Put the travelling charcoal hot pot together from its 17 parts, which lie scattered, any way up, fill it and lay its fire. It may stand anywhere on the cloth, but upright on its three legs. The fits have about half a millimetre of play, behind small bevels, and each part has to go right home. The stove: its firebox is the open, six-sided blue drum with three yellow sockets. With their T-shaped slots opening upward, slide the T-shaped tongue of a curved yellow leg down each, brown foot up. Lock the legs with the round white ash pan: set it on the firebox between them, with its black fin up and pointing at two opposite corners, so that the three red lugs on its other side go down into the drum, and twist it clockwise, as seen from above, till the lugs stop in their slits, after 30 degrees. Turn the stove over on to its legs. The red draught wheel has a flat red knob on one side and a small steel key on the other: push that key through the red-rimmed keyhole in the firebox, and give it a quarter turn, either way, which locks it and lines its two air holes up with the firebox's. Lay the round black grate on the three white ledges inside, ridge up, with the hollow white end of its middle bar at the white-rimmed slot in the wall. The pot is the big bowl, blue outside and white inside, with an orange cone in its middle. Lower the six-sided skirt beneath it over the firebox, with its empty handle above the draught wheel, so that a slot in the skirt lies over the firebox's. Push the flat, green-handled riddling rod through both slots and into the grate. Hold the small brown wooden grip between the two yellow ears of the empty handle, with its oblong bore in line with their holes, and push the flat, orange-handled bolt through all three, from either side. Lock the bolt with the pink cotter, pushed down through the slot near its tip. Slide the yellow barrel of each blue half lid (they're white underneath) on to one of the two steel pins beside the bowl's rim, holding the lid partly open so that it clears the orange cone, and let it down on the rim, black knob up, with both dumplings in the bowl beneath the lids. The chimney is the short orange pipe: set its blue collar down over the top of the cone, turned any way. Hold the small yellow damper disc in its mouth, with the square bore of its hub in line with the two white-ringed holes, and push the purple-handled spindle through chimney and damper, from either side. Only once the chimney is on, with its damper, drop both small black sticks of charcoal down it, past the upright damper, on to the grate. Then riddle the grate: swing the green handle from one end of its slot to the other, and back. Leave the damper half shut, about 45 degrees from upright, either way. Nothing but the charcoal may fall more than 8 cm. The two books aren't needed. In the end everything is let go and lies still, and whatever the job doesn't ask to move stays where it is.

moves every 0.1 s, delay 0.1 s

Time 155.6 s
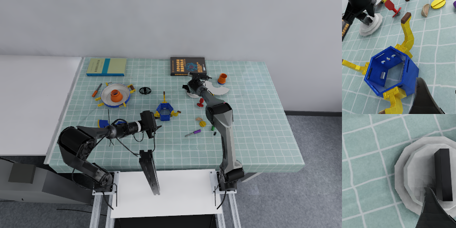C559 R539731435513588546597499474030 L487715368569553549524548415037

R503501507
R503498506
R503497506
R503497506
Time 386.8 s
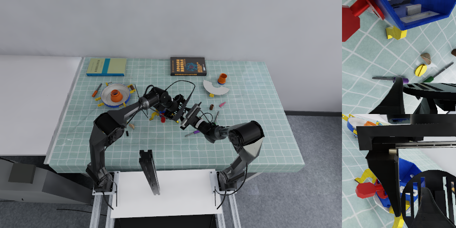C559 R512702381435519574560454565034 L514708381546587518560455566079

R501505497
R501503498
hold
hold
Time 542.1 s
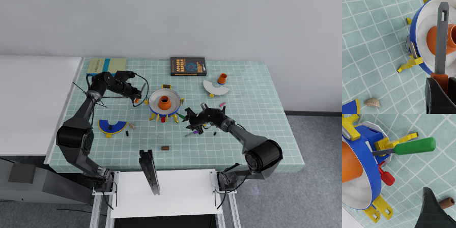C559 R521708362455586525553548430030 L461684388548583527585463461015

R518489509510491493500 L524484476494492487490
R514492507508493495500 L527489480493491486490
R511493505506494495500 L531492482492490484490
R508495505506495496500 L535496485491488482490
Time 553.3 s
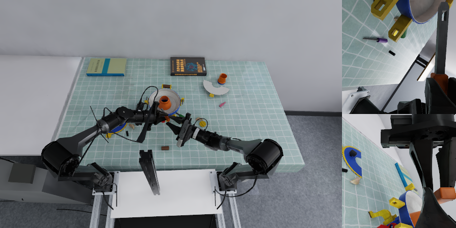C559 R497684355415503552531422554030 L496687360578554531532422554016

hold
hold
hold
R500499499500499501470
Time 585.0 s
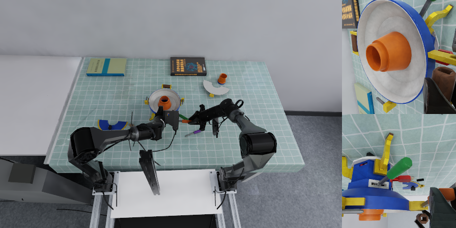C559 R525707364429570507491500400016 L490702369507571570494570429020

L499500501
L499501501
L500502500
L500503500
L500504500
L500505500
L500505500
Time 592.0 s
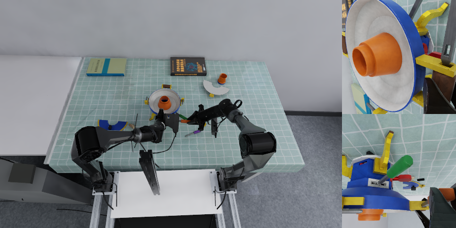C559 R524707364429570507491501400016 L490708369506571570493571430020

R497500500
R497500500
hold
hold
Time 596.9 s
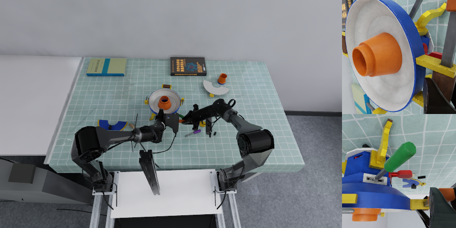C559 R517707365429570507491501400016 L490708369506571570493571430020

R493499500
R493499501
R493499501
R493499501
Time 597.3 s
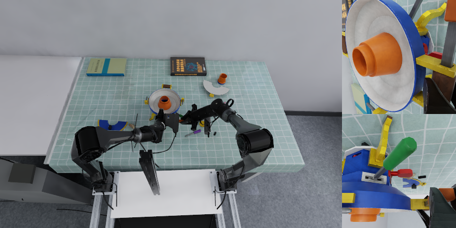C559 R515707365429570507491501400016 L490708369506571570493571430020

R493499500
R494499500
R494499500
R495499500
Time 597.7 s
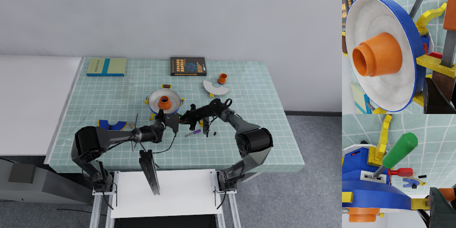C559 R514707365429570507491502400016 L490708369506571570493571430020

R496499500
R497499500
R497499500
R498499500
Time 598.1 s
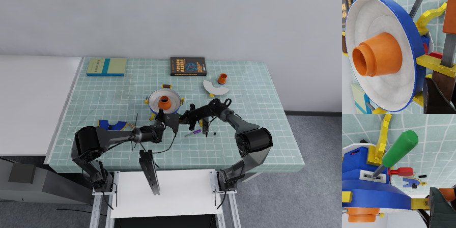C559 R513707365429570507491501400016 L490708369506571570493571430020

R498499500
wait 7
R498500500500500499500
R497500500
R496499500
R497500501
R498500500
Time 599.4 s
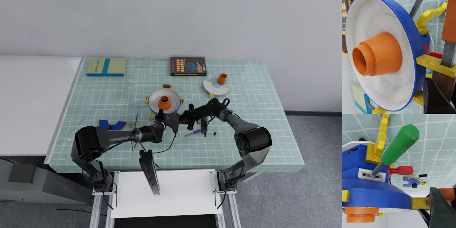C559 R511707365429570507491501400016 L490708369506571570493571430020

R499500500
R499500500
R499500500
R499500500
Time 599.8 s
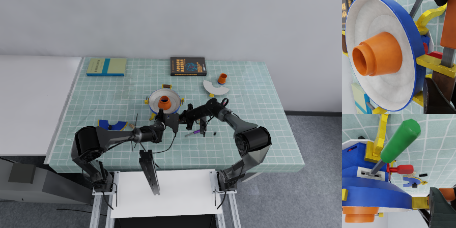C559 R510707365429570508491501400016 L490708369506571570493571430020

hold
hold
hold
hold
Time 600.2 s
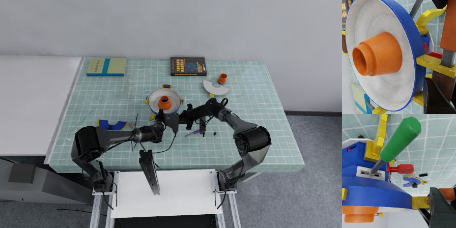C559 R509707365429570508491501400016 L490708369506571570493571430020

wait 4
R502500501
hold
R500500500
R498500500
R497500500
R496500500
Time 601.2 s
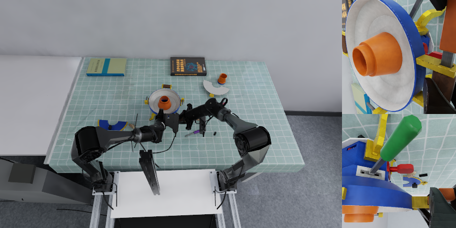C559 R509707365429570507491501400016 L490708369506571570493571430020

R496500500
R496500500
R497501500
R498501500
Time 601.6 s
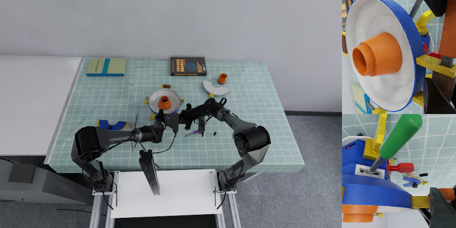C559 R508707365429570508491501400016 L490708369506571570493571430020

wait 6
R499500500
hold
R498500500
R497500500
R496500500
R495500500
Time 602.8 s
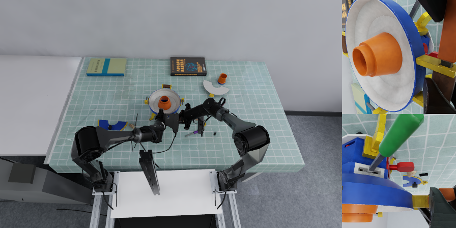C559 R507707365429570508491502400016 L490708369506571570493571430020

R496500500
R496500500
R497500500
R498500500
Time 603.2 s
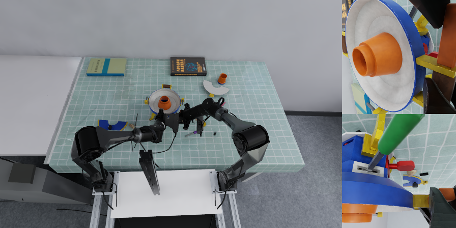C559 R506707366429570508491502400016 L490708369506571570493571430020

R498500500
R498500500
R498500500
R498500500
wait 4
R499500500500499501514
R499500500500499501512
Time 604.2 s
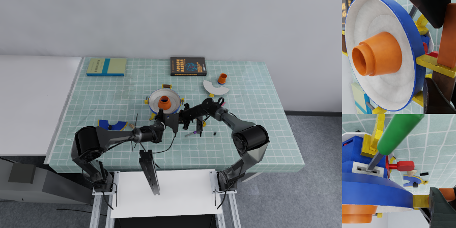C559 R505707365429570507491501400019 L490708369506571570493571430020

R501499501501500500506
R504497502
R505497503
R505497504
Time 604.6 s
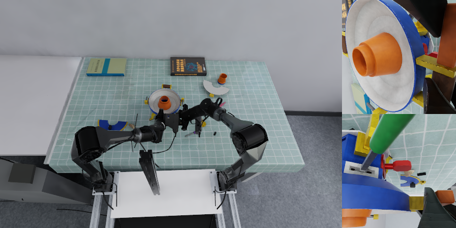C559 R504708364429570506492500400028 L490708369506571570493571430020

R506497504
R506497504
R509495504
R512492504
R517487504
R522482502
R521482501
R519485499
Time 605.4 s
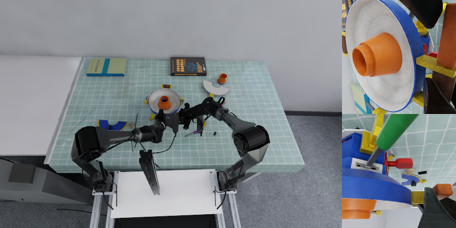C559 R506705365429570506492501400028 L490708369506571570493571430020

R514490499
R511493500
R509495500
R508495500
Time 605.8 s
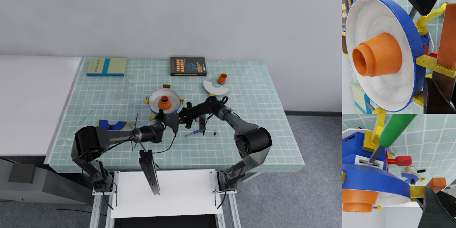C559 R508703365429570506492501400028 L490708369506571570493571430020

R508495501
R508495501
R508495500
R508495500
R508495500
R508495500
R508496500
R507497500
R505499500
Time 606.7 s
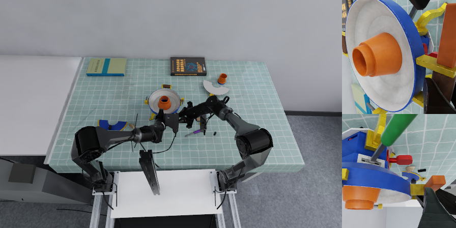C559 R509702365429570507492502400028 L490708369506571570493571430020

R503499500
R503500500
R503500500
R503500500
R503499500
R503500500
R502500499
hold
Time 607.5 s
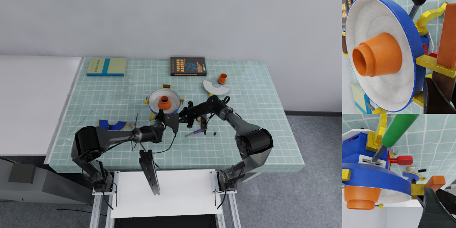C559 R510702365429570507492502400028 L490708369506571570493571430020

hold
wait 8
L500500500500500500514
L500500500500500500506
hold
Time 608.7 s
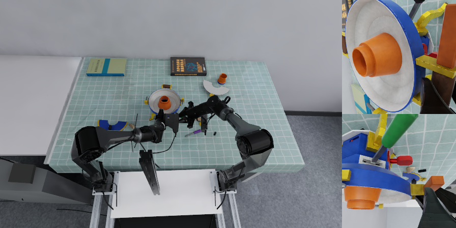C559 R510702365429570507491502400028 L490708369506571570493571430027

hold
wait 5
L499498498
L499496496
L499491491
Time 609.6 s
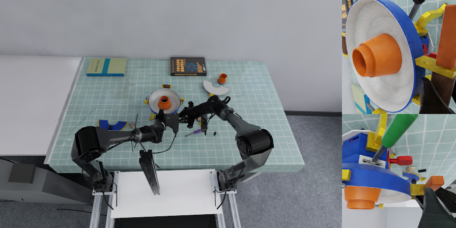C559 R510702365429570507491502400028 L490708368507571570493571430026

L498485486
L496480483
L495478482
L495481486
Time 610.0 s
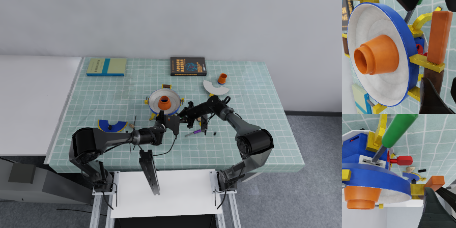C559 R510702365429570507491502400028 L491705364507571570492570429026

L495485490
L496490495
L496493497
L497494499
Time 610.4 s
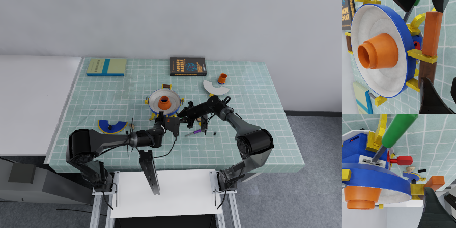C559 R510702365429570507491502400028 L490702361507571570492570429026

L497494500
L497494500
L497494500
L497494500
L497494500
L497495500
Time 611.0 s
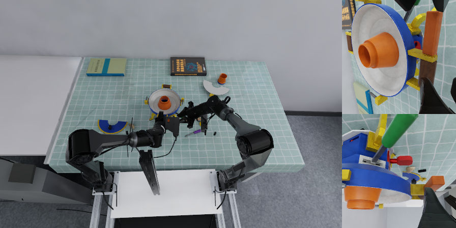C559 R510702365429570507491502400028 L490702361507571570493570429026

L498497500
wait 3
R504500500501499499500
R508501500502498497500
R519503500504496493500
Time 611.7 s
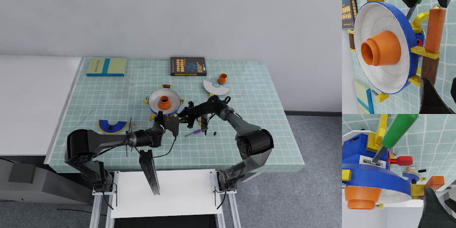C559 R511702365429570507492502400028 L490701361507571570493571430026

R527504499507493490500
R536505499509491487500
R541506498510490485500
R530505498507492488500
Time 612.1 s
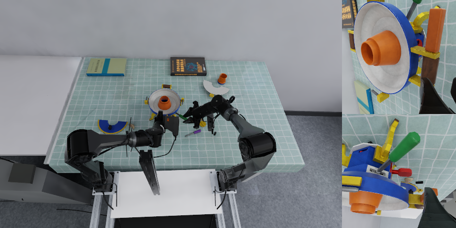C559 R520703365437577508499509400028 L490701361507571570493571430026

R531507501506492487500
R535508504507492485500
R528505505506493489500
R527506513506493488500
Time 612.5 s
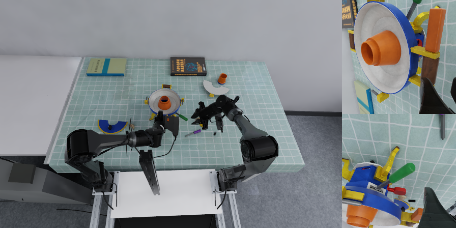C559 R531706364449585508509515401028 L490701361507571570493571430026

R527507521507492486500
R522506521506493488500
R523510525505493487500
R524513530505492487500
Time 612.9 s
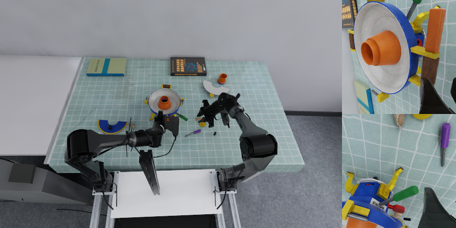C559 R539707369460591510518519403028 L490701361507571570493571430026

R522512530505493488500
R524513531505492487500
R526513533505491486500
R524511532505492487500
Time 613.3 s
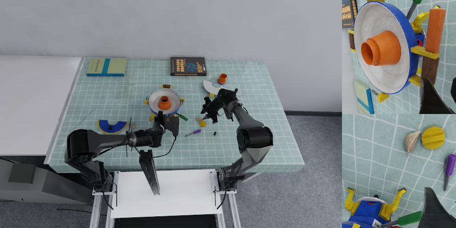C559 R547712377472595510528518406028 L490701361507571570493571430026

R525512533505492486500
R527512535506491486500
R525511533506492487500
R526511534505491487500
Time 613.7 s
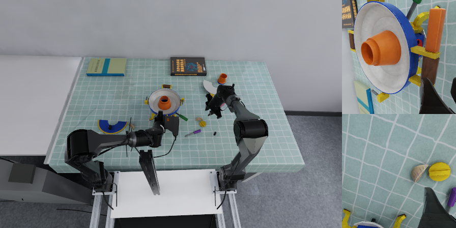C559 R555716385485598510539515409028 L490701361507571570493571430026

R528511536505491486500
R525510533505491487500
R527511533505491487500
R526511533504491487500
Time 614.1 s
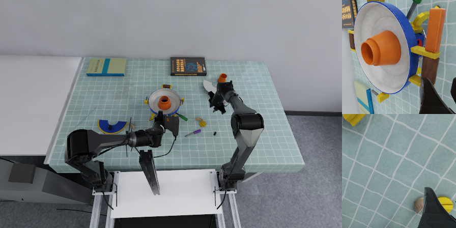C559 R564720394498599512549511413028 L490701361507571570493571430026

R525510532504491487500
R517506524504493491500
R514505521504494493500
R512504520503494494500
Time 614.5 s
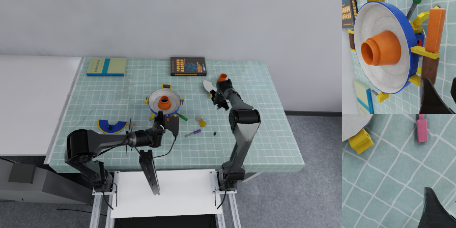C559 R571723400509599513556506417028 L490701361507571570493571430026

R512505520503494494500
R511504518503495494500
R509503516503495495500
R507503515503496496500
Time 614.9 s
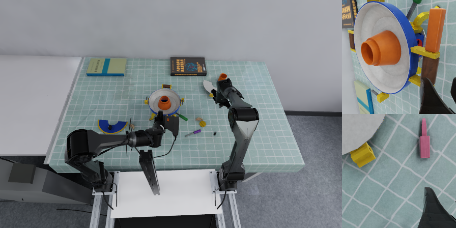C559 R575725404514598514560503420028 L490701361507571570493571430026

R507502515503496496500
R507502514503496496500
R507502514503496496500
R505502513503496497500
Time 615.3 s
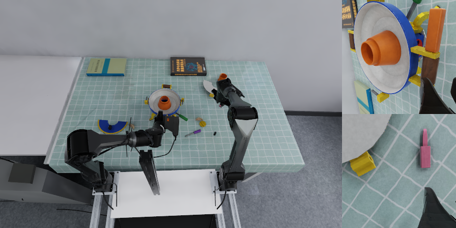C559 R578725406518597515562501421028 L490701361507571570493571430026

R503501512503497498500
R501500510502498499500
R500500509502498499500
R500500508502498499500
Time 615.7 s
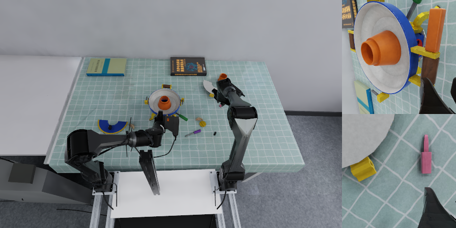C559 R579726407519597515563500422028 L490701361507571570493571430026

R500500506
R500500506
R500500506
R500500506
R500500506
R499500506
R499500505
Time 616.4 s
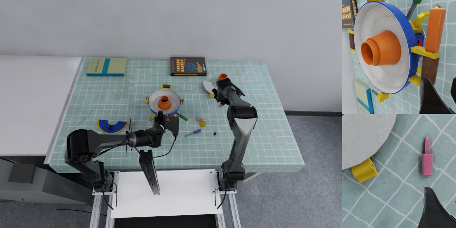C559 R579726408520597516563500423028 L490701361507571570493571430026

R499500503
R499500502
R499500502
R499500502
R499500502
R499500502
R499500502
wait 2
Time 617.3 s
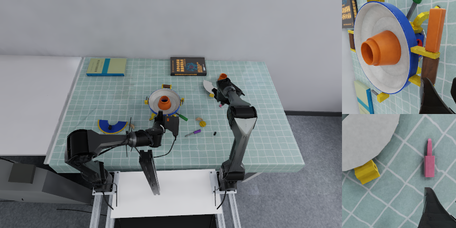C559 R579726409520597517564500423028 L490701361507571570493571430026

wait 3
R502502501
R504503502
R506507505
R510509508
R512513509501500501500
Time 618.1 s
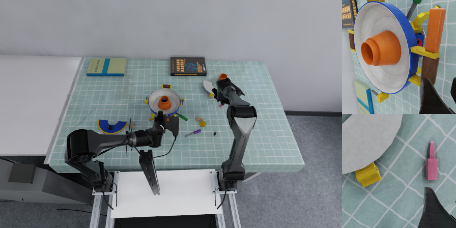C559 R580727410520597517564501423028 L490701361507571570493571430026

R512515509
R508511506
R505511505
R504511504
